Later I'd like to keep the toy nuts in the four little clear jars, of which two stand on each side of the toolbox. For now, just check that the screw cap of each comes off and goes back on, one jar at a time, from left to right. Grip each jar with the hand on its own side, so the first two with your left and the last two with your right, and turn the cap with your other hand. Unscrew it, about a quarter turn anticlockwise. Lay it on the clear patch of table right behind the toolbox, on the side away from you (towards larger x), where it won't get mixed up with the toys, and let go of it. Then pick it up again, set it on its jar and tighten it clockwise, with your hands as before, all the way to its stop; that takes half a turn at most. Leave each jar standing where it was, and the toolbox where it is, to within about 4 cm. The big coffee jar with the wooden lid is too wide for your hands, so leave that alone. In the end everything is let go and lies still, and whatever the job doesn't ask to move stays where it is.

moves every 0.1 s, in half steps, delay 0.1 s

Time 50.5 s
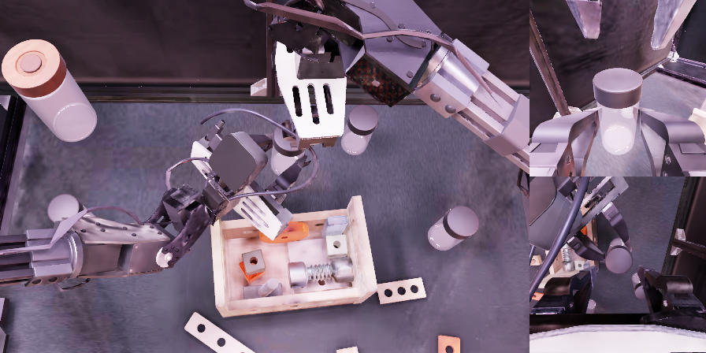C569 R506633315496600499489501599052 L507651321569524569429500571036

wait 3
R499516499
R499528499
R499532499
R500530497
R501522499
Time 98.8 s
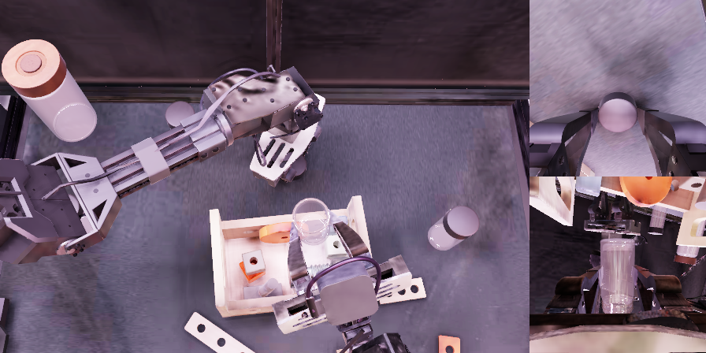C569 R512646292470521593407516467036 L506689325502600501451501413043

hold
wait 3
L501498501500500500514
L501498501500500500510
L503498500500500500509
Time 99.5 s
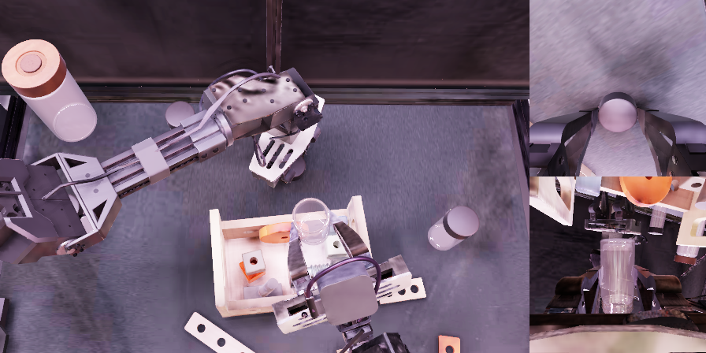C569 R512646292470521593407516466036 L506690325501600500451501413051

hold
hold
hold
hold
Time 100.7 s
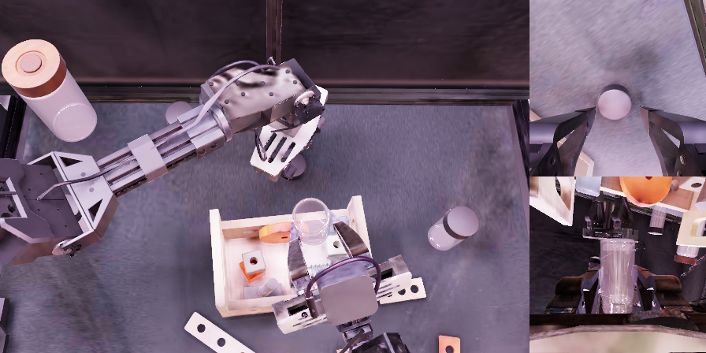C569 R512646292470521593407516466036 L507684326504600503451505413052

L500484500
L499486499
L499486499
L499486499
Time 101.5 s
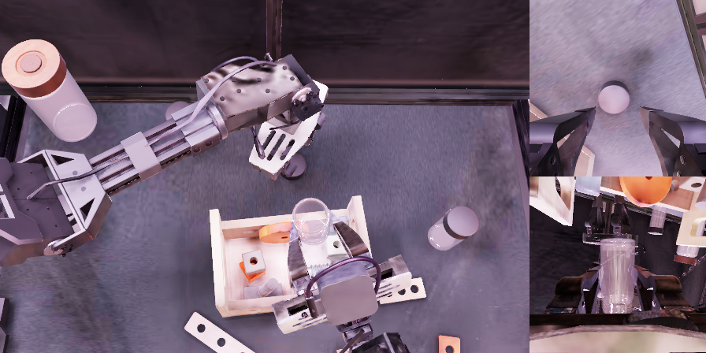C569 R512646292470521593407516466036 L507682326505600503451506413052

hold
L499514499497498503500
L497526494497498506500
L497536494496500507500
L496546496496500507500
L496542496497500506500
L497536497496500504500
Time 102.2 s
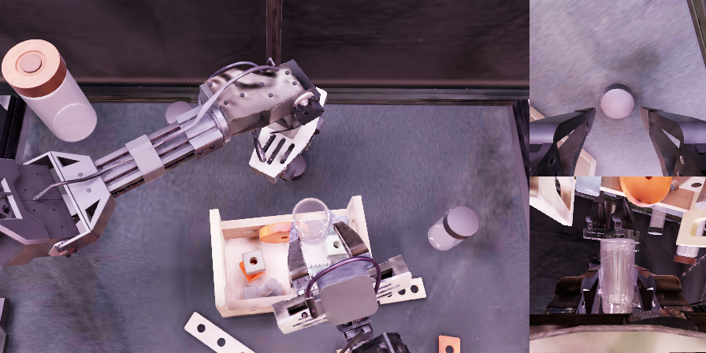C569 R512646292470521593407516466036 L507685325503600502451503413052

L496534496496500504500
L496528496
L497522497
L497522497
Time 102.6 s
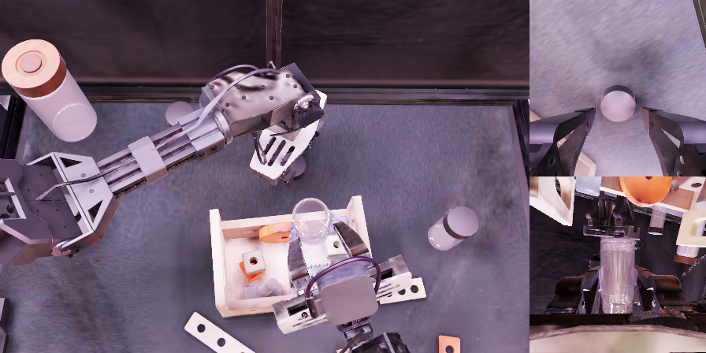C569 R512646292470521593407516466036 L507686325503600502451503413052

L497522497
L496522499
L497518497
L500508500
L500504503
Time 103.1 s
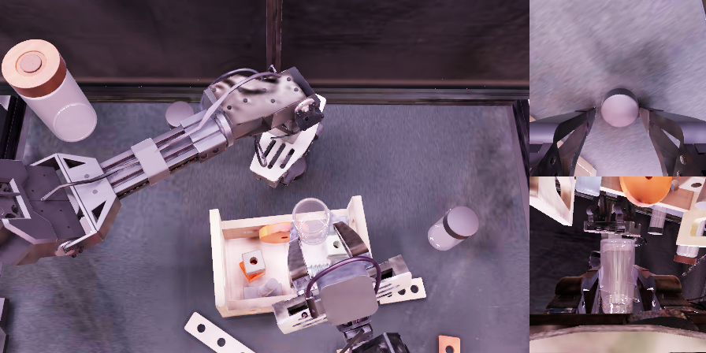C569 R512646292470521593407516466036 L506689324501600500451501413052

hold
L501496504
L501496501
hold
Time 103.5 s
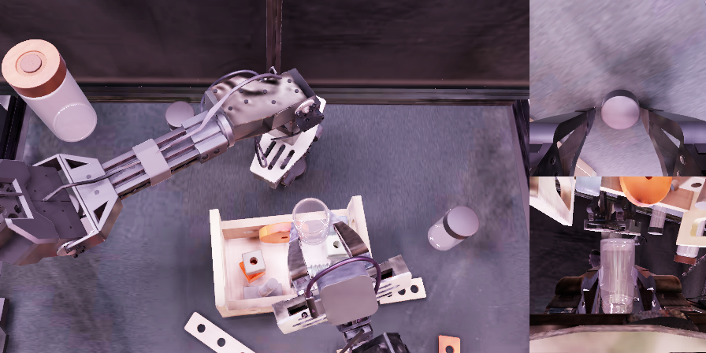C569 R512646292470521593407516466036 L506689324501600500451501413052

L500496503
hold
L500496503
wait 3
L500498500500500500460
L500498500500500500460
L500498500500500500460
L500502500501500501460
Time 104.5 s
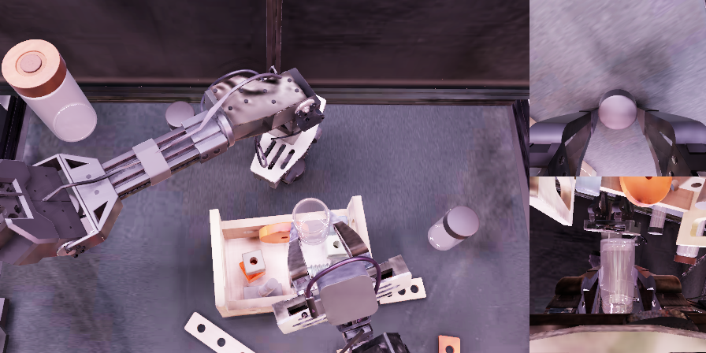C569 R512646292470521593407516466036 L506689324501600500451501413043

L499502501500500500460
L500492500
L500484500
R498500510 L497466500501498499490
R497498520 L496450499
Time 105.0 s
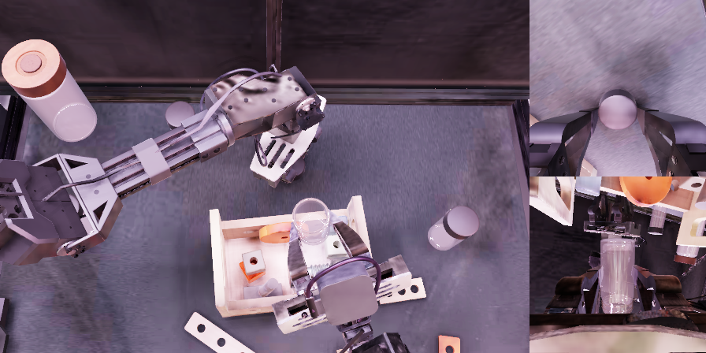C569 R512646292470521593407516466036 L506688324501600500451500413043

R495500530 L489426500501496496490
R495500538 L482408501503494494490
R495502544501502499490 L475394500503492494490
R494500548 L466384502503490494490
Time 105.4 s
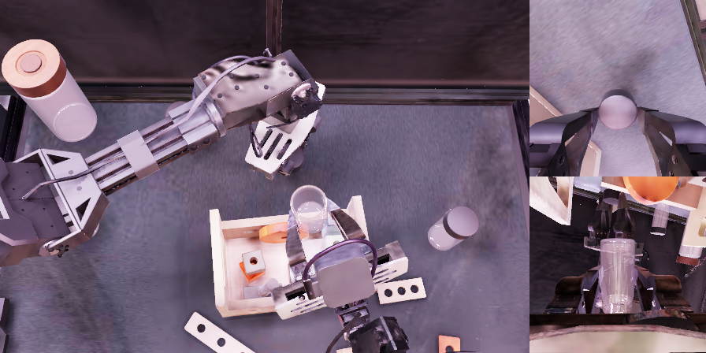C569 R511646297470521593407516467036 L505675324503600501452503412043

R491502551 L460372500504490493490
R488504554 L458366500503490492490
R487508552503500500490 L459370495504490490490
R484510549 L460376494504490490490
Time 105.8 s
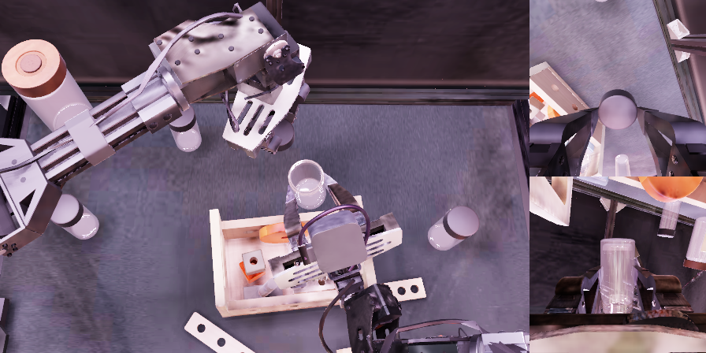C569 R511648306471521593407518467036 L499652323508600504457508410043

R481516541 L468396487503490492490
R481518535 L478414480503492494490
R479518527499500504490 L492440474503492494490
R477516522 L503456469503494494490
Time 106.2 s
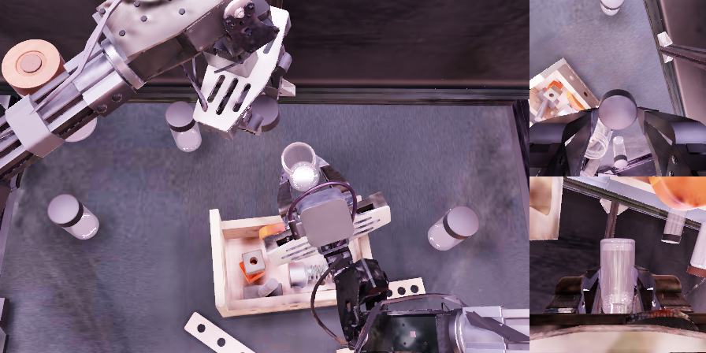C569 R509652313471521593408519467036 L495637321512599507462511408043

R476512521 L519478459503496494490
R474508520497500506490 L525498454503496497490
R479500518497500506490 L526514458
R481496515497500506490 L524520465
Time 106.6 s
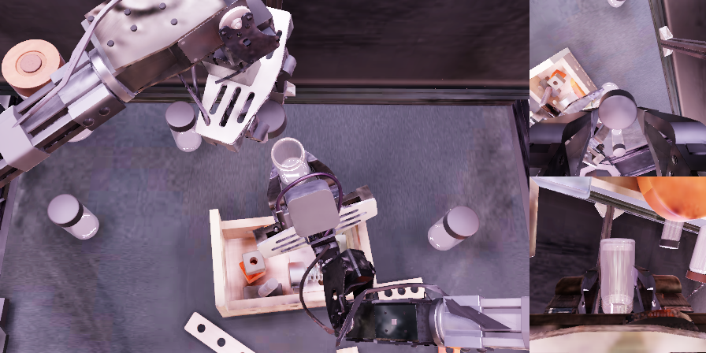C569 R506654315470522593408518466036 L498635315514599509465513407043

R487494510 L514522478
R489494506 L506526489
R493492504 L501520496
R493490504 L499510499
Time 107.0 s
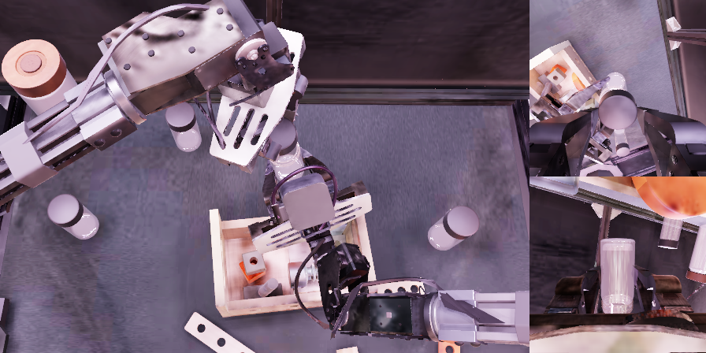C569 R505655316470522593408517466036 L501638313515599509465514407043

R493494501 L497504497
R491490503 L499504496
R496496501 L499502496
R499498504 L499502496
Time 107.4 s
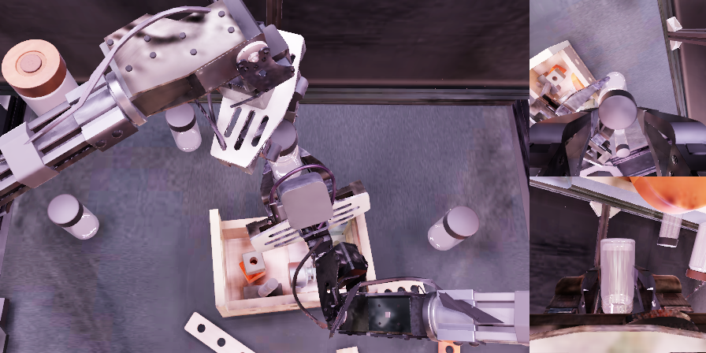C569 R504654316470522593407516466036 L500639313514599509465514407043

L499504496
L499500496
hold
hold
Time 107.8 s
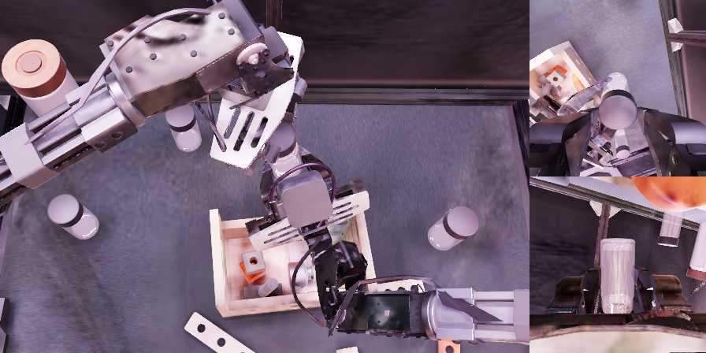C569 R504654317470522593407516466036 L500639313514599509465513407043

hold
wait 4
L501508499500498500506
L501514499
L503518497
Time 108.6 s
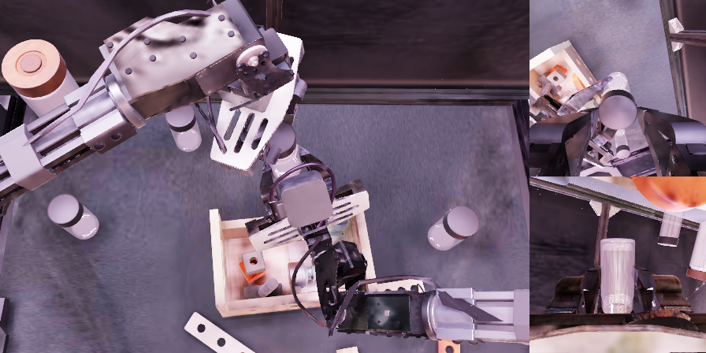C569 R504654317470522593407516466036 L500639313514599509466513407043

L503518500
L501520501
L503522503
L506526506
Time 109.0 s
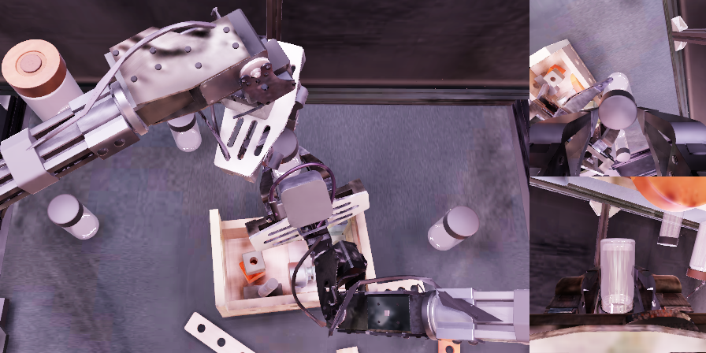C569 R504654317470522593407516466036 L501643312514599509466514407043

L507528507
L506526506
L504526504
R499498496 L504524501500508503500
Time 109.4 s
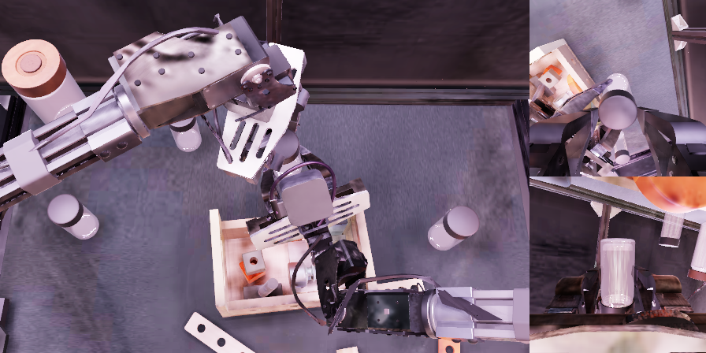C569 R504654317471522593407516467036 L502644313515598510466515407043

R496496496 L501522501500516506500
R497494497 L501522499501530507500
R497496497 L501522501503538506500
R497496497 L501522501504552507500
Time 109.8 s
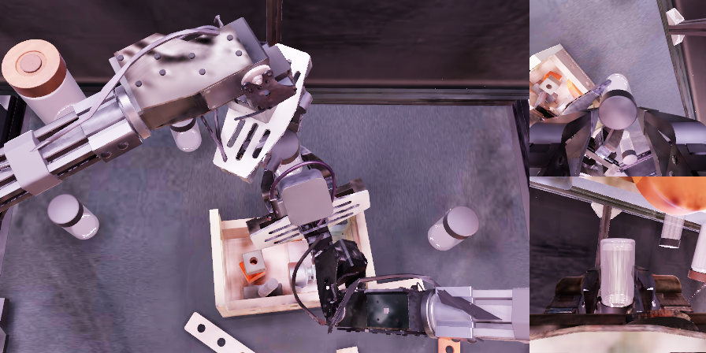C569 R504654317471523593407516467036 L502645313515598511455516412043

R499496496 L501522499506562509500
R500496497 L500516500507576510500
R500496500 L500512500508584511500
L500510503511588511500
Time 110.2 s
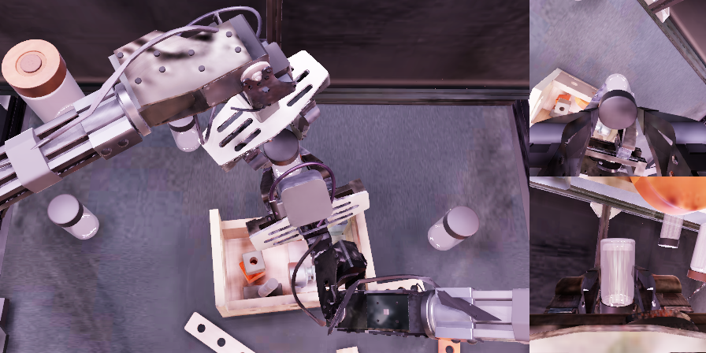C569 R504654317470522593407516466036 L501645314515598510418518446043

R500496500 L500508503511588511500
L500504503510590510500
L500502503510590510500
L500500506511588509500
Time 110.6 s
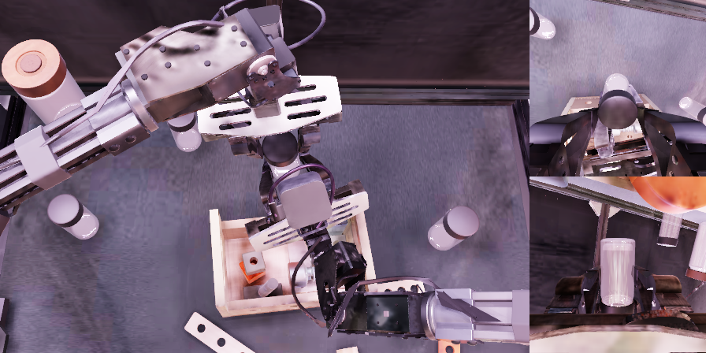C569 R504654316470522593407516466036 L501644314514599509401515495043

L500496506511588509500
L500488506507556504500
L500482506503522503500
R504504501 L501484507
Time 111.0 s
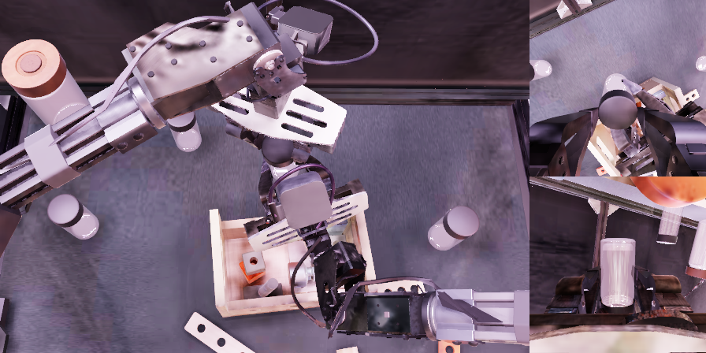C569 R503652316469521593407515466035 L501643315513599507408510539043

R504510501 L501488507
R504512501 L501492507
R504512501 L501492507
R504514501 L500494508
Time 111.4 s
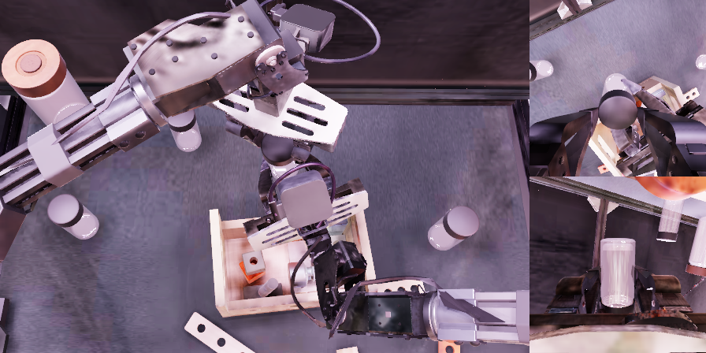C569 R503652316469521593407515466035 L501642315513599507408509539043

R504512501 L501494507
R504510501 L501492507
R504510501 L500492506
R503510500 L501494504
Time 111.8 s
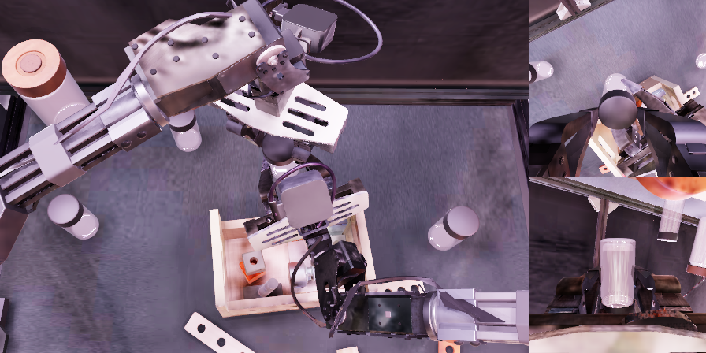C569 R503652316469521593407515466035 L501642315513599507409509541043

R503510500 L501494504
R503512500 L501494504
R503510500 L500496503
R500510500 L500496503
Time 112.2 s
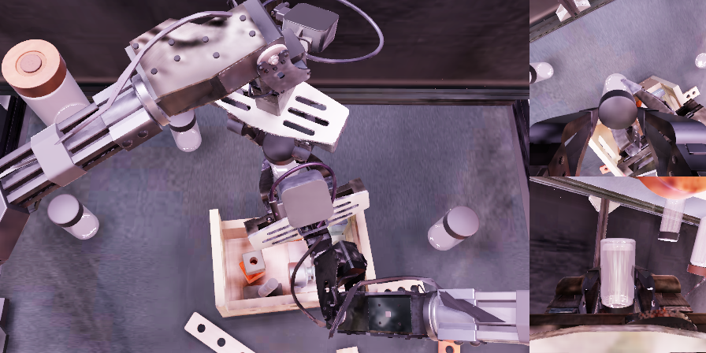C569 R504652317470520593407515466035 L501642315513599507409509541043

R501512501 L500498503
R500510500
R503512500 L497496503
R501512501 L500496503
R501512501 L500498503
R501512501 L499496501
R501512499
R501512499
R501512499
R501512499
R501512499
R501512499
R503512500
R501512501
R500510500
R501512499
R501512499
R501512499 L500498500500500497514
R503512500 L500500500500500500510
R500508500 L497502500500500500506
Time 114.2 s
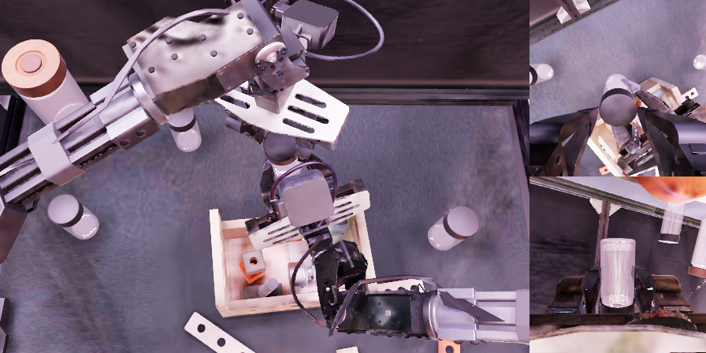C569 R505654317471523593407515467035 L501638316516598509409511540052

R496494499 L501522493
R494492497 L504524490496502504500
R494494497 L503520492
R496494499 L503512494499506504500
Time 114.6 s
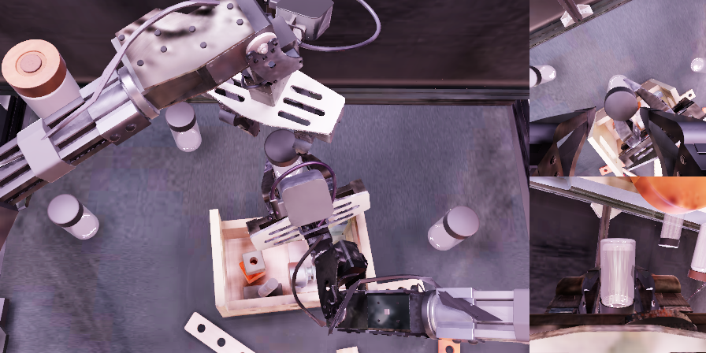C569 R504654317470523593407516467035 L501639316516598509409511540052

R497496500 L501506496500512506500
L501490496500514503500
L503476494501514501500
L503474494503510500500
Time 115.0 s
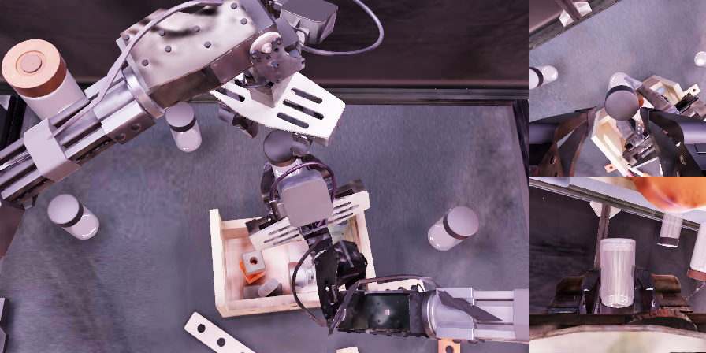C569 R504654317470522593407516466035 L500638316513599508411509546052

L500472494501506499500
R518496504504492501490 L503484494
R537492509506482503490 L504492496
R561480522501472507490 L506496494
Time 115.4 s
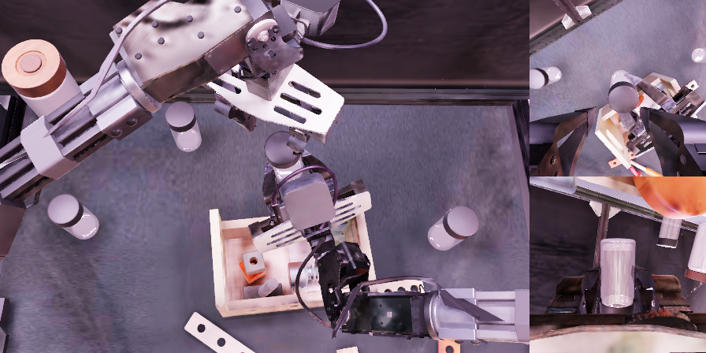C569 R506655317465521592409517462035 L500635316514599508412508547052

R575468533498468510490 L507498496
R576468543494462508490 L507498496
R570472546490458507490 L506498494
R562490543490460504490 L503502497
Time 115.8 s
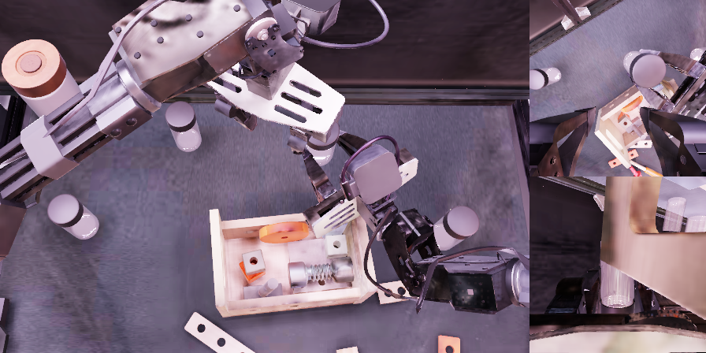C569 R518650323444521580419510442035 L500634315514599508413509548052

R553504537492462500490 L501502499
R545524529493464499490
R541534524494464497490
R535558524496462496490
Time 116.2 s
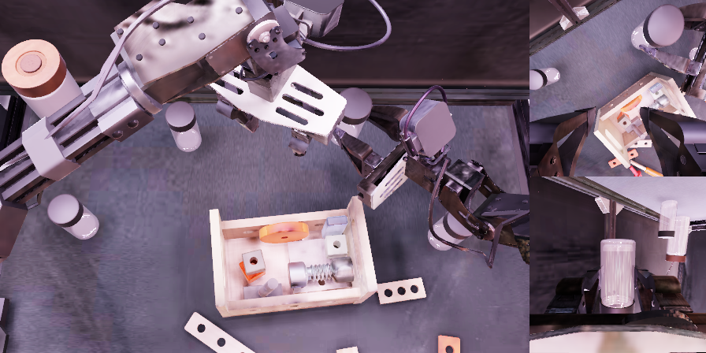C569 R526652330428523565434504425035 L500635315514599508413509548052

R531580526496458496490
R527594524496456496490
R522590526497454500490
R515574524497458503490
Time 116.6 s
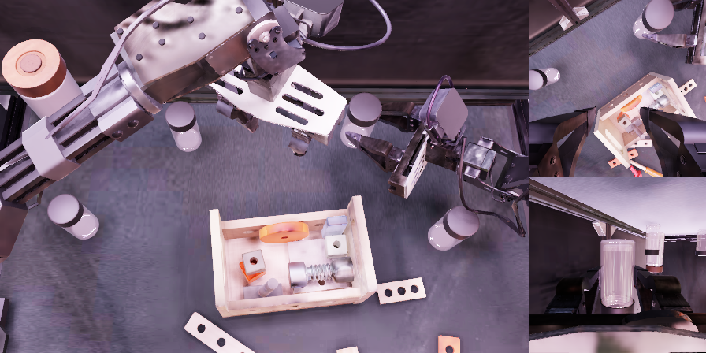C569 R530667334414527543456503410035 L500634315514599508413509548052

R513564521496464504490
R507546516497472503490
R506536514499478501490
R503526511499490501490
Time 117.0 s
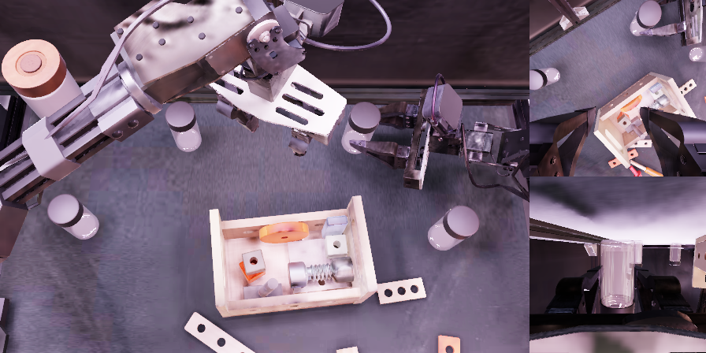C569 R532676336407527525474501403035 L500634315514599508413509548052

R503520511
R500516508
R501510510
R501504510
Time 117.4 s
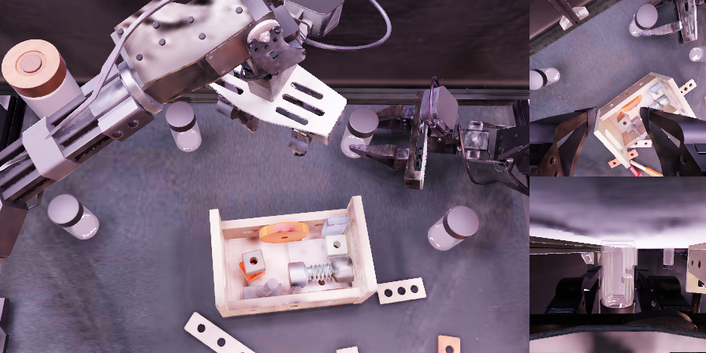C569 R532680336406527521478500402035 L500635315514599508413509548052

R501500513
R501500510
R501500510
R501500510
R503500509
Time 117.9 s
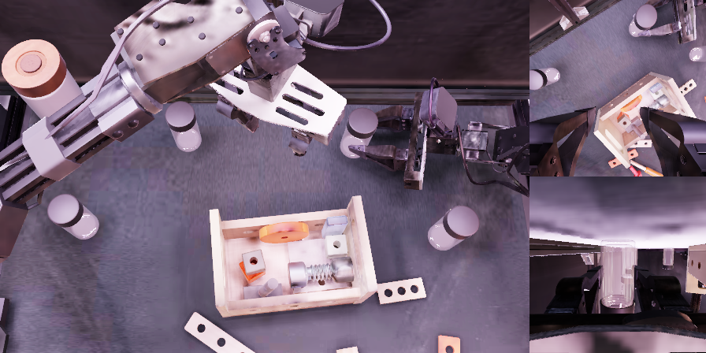C569 R532680336406526521478501402035 L500635315514599508413509548052

R503500509
R501500507
R501500504
hold
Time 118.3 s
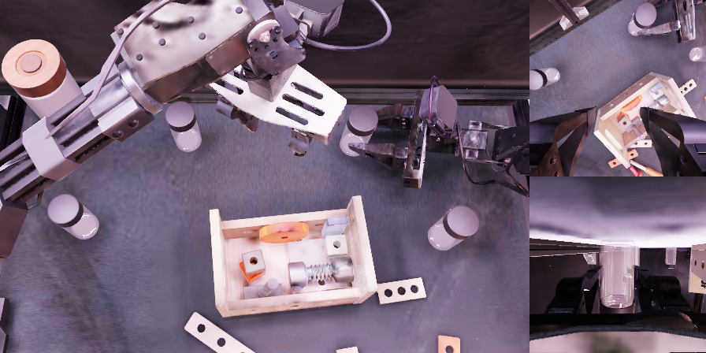C569 R532680337406526523477500403035 L500635315514599508413509548052

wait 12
R499500499500500500518
R500498500500500500518
R500500500500500500516
hold
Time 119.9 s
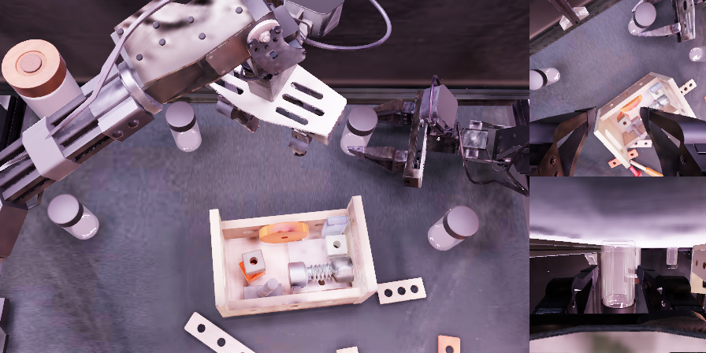C569 R532680337406526523476500403051 L500635315514599508413509548052

hold
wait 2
R510496496
R523490495
R544480488
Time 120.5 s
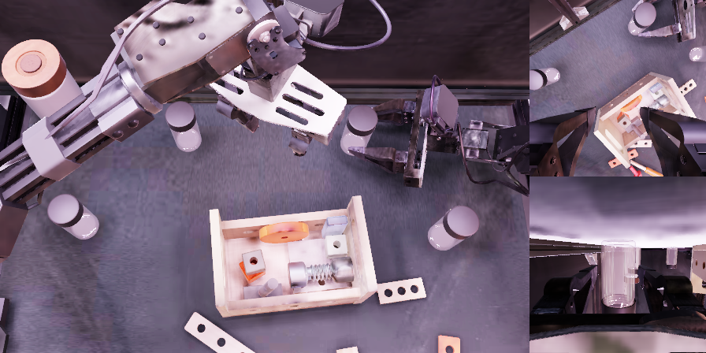C569 R533680337406526523476500403052 L500635315514599508413509548052

R560470484
R550454485499514499500
R531440483494530494500 L500500500500496500500
R514432469493540493500 L500502500499494501500
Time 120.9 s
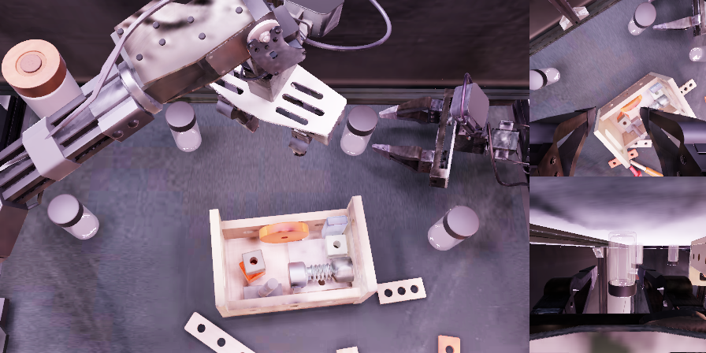C569 R543674336409528531468500405052 L500635315514599508413509548052

R510432456492544494500 L501502499499492501500
R516442439497546497500 L500502500500492500500
R525452425501548499500 L500502500499492499500
R531468417501544501500 L500504500497492500500
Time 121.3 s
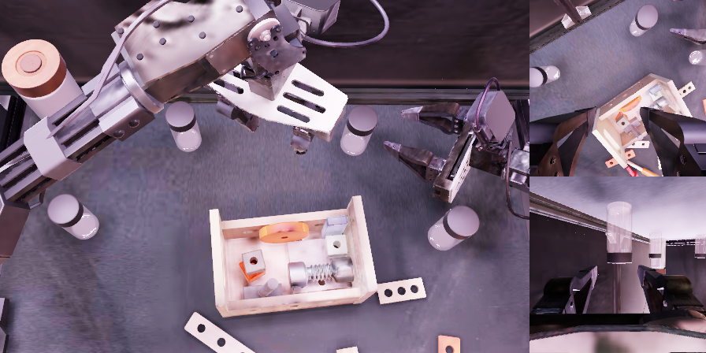C569 R545663330420530552445501416052 L501634315514599508411509545052

R535480416500542503500 L500502497497492500500
R542488420500538503500 L499502499497492500500
R545494420500534503500 L500502497499494499500
R547500420500532503500 L500502497499494501500
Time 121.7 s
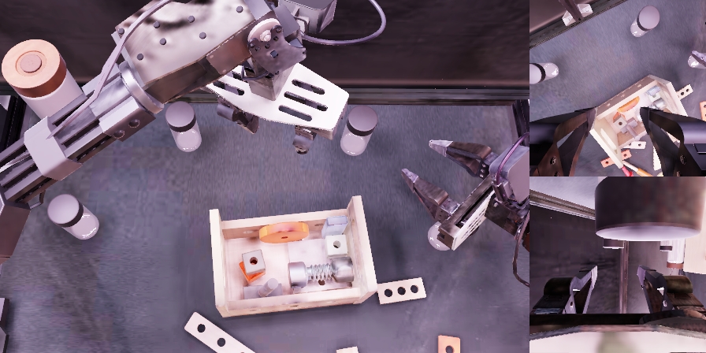C569 R551658316435527571427504432052 L501634315514599508409510541052

R550502423501532501500 L499500499499492501500
R555508421501530501500 L499500499499492499500
R559512420500530500500 L500504503499492499500
R559522423500528497500 L499502499499492499500
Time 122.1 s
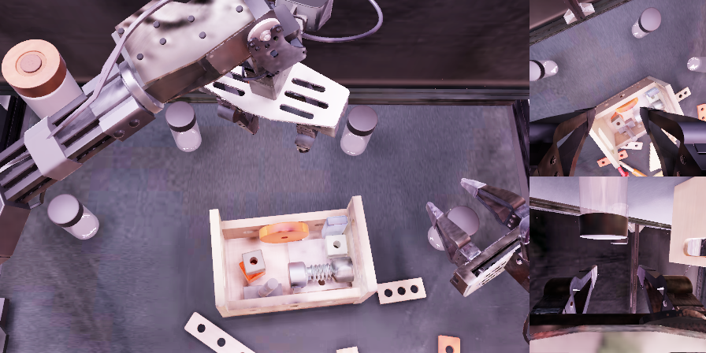C569 R559657302449524583415502447052 L501634315515599508408511537052

R560530427500526497500 L497500497497490500500
R554550444501520496500 L497500497497492500500
R541558457501516496500 L496496499499492499500
R527562476501512496500 L496498499500494500500
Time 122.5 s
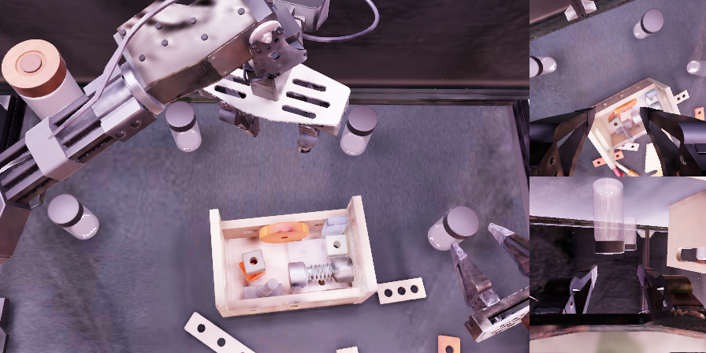C569 R568664289462525589408500461052 L501635315514599508406511533052

R516562487500508497500 L496496499500494500500
R504554493 L496494496
R501548496500502497500 L496492499
R499530496 L496494499
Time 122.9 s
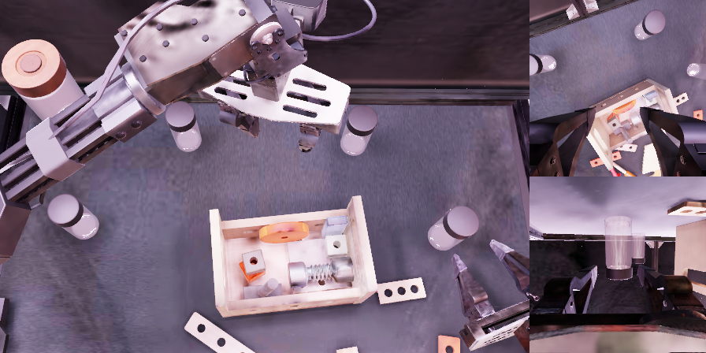C569 R570672288467525591406499466052 L501635315514599508406511531052

R499514499 L496494499
R499506499 L496494499
L496494499
hold
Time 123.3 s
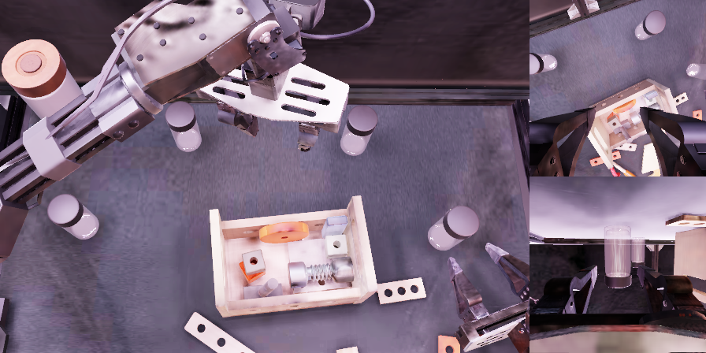C569 R570674288467525591406500466052 L501635315514599508405511530052

hold
hold
hold
hold
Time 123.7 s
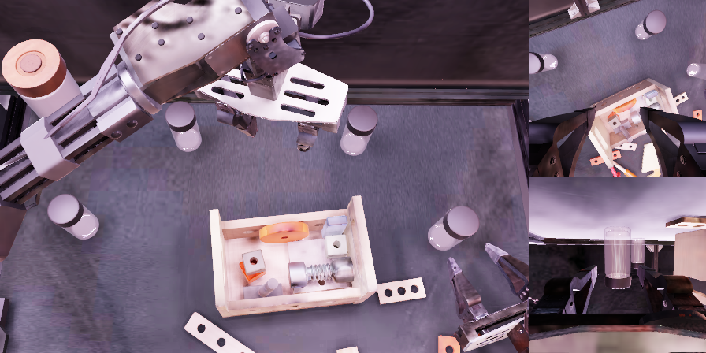C569 R570675288467525591406500466052 L500635315514599508405511530052

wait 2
R494508517
R488514534
R493514538
R494512537
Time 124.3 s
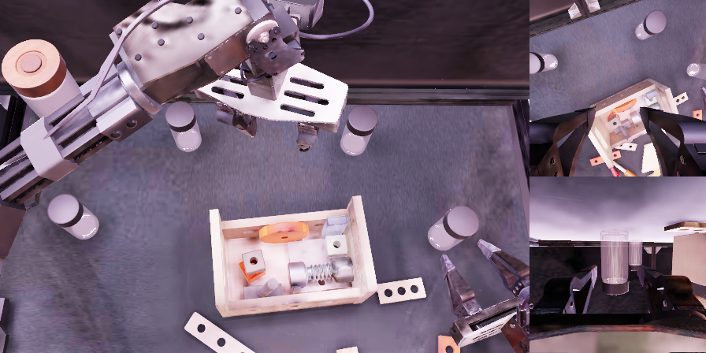C569 R568677291467526591406500465052 L500635315514599508405511530052

R490508530
R493506527
R491504523
R493502518
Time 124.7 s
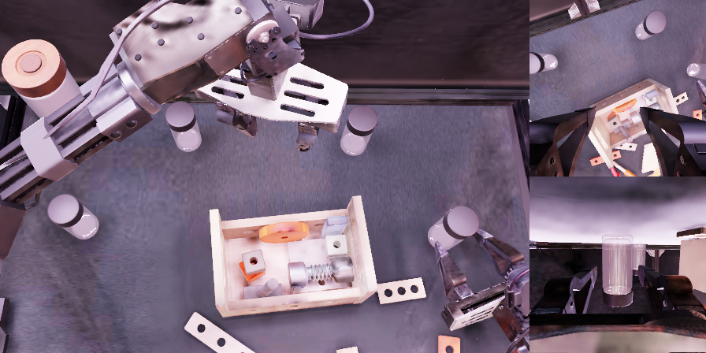C569 R567678295466526590407501464052 L500635315514599508405511530052

R494502517
R496502516
R497502514
R494500514
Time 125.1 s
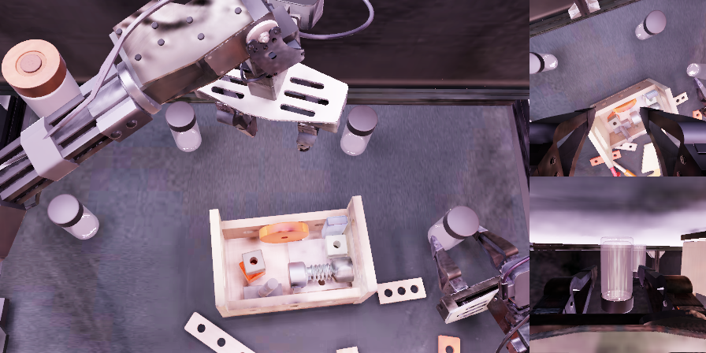C569 R566679297466526590407501464052 L500635315514599508405511530052

R497500514
R500498511
R499498507
R499498504
